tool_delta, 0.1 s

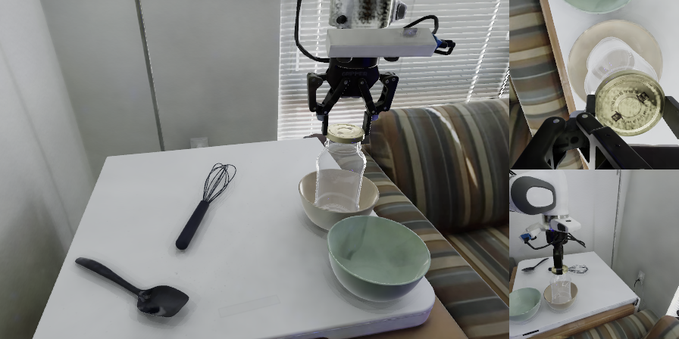R 152 251 550, 0 100 0, -100 0 3, 66. Camera 447, -1 51 86, 100 2 0

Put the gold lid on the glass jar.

R499501508500500500460
